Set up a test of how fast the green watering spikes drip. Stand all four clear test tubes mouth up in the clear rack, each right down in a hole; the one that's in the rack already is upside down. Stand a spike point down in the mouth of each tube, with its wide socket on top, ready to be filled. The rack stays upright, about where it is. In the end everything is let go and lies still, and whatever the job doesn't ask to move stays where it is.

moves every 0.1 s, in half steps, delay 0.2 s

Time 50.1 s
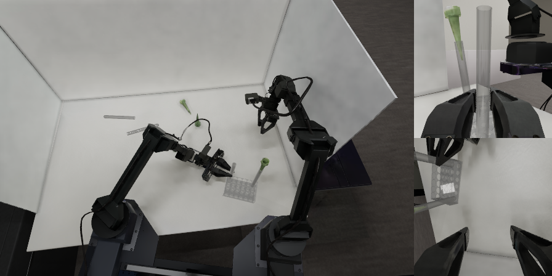C561 R562705373477588459505543590051 L532725331585482451550500587014

L500512500
L500514500
L500512500
L500510500
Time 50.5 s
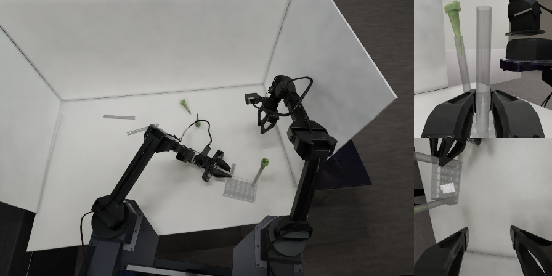C561 R562705373477588459505543590051 L532727331585482451550500587014

L498514501
L500510500
L500506500
hold
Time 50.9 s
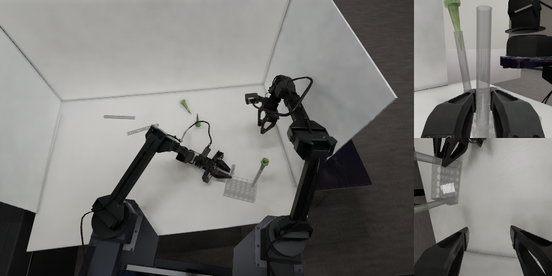C561 R562705373477588459505543590051 L532730331585482451550500587014

hold
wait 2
L499500498500502500517
L500500500500502500517
L500500500500500500513
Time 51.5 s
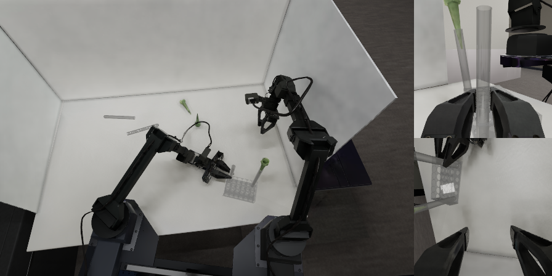C561 R562705373477588459505543590051 L532730331585482451550499586015

hold
hold
hold
hold
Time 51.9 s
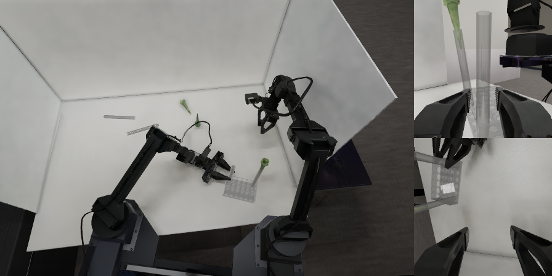C561 R562705373477588459505543590051 L532730331585482450551499586029

L476494511
L456488524
L446478532501502502500
L447468534503504503500
L471448535513516516500
L491436538519526533500
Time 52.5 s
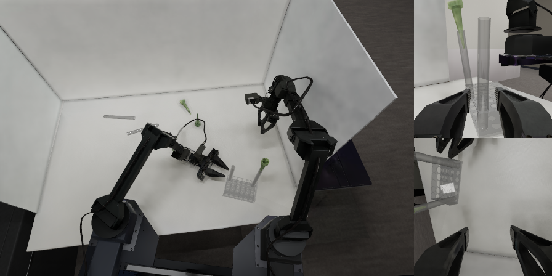C561 R562705373477588459505543590051 L526730335585482450551500586029

L474438572519512542523
L448444608516496545523
L419462634508474542512
L406472644506462536500
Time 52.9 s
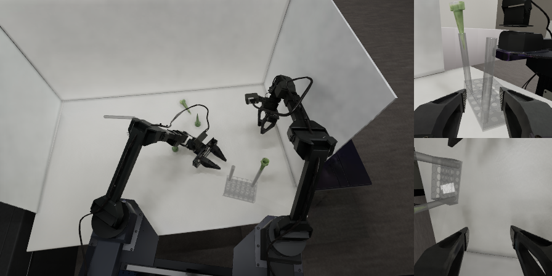C561 R562705373477588459505543590051 L521723343581503441559507581045

L403482636505456530500
L401488633506454528500
L403496632509450524500
L404504634511446522500
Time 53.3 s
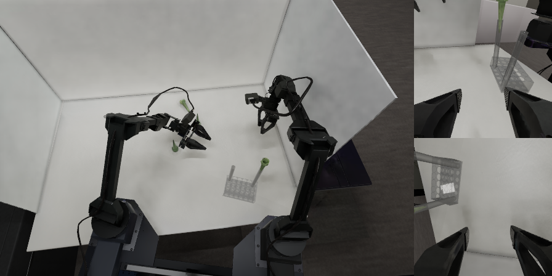C561 R562705373477588459505543590051 L504721366589523460536519591051

L416522638520442518500
L426536636525440514500
L458556619528448513500
L488578595526454511500
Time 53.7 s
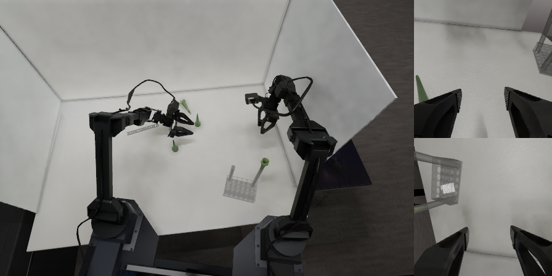C561 R562705373477588459504543590051 L487726389593537493502516599051

L520572563518470508500
L541558540510484505500
L538528520504494500500
L523508510
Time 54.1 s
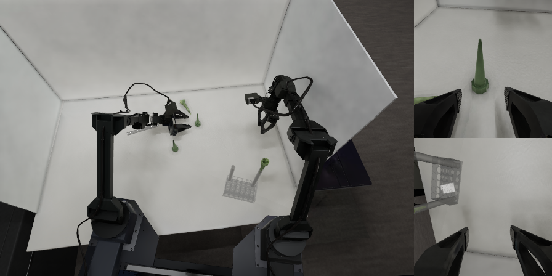C561 R562705373477588459504543590051 L484738403589541521477502597051

L508496510
L505494509
L503494507
L503494507
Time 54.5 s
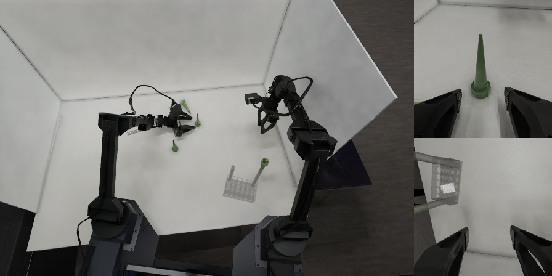C561 R562705373477588459504543590051 L488741404588541522475501597051

L500496506
L501496504
hold
hold
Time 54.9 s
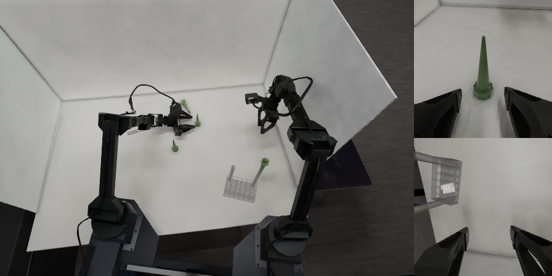C561 R562705373477588459504543590051 L488741405588541523475500597051

hold
L507500502
L512500504
L516500502
L519502499
L519506499
L514506499
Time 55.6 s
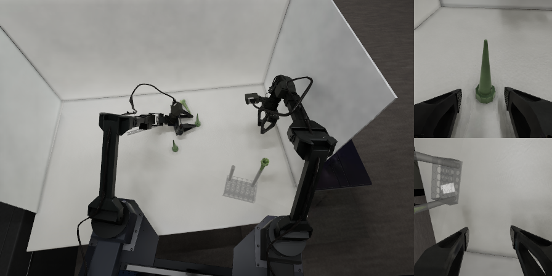C561 R562705373477588459504543590051 L489740406588541523475499597051

L517506500
L517508500
L515508501
L515508501
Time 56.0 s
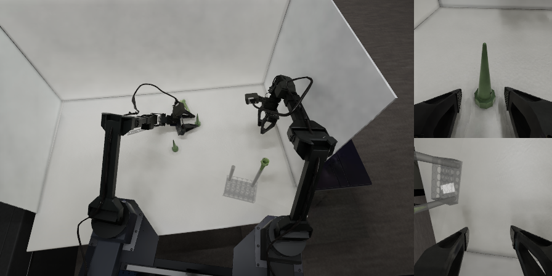C561 R562705373477588459504543590051 L492741407588541523475499597051

L517510500
L515508501
L512512498
L507516497
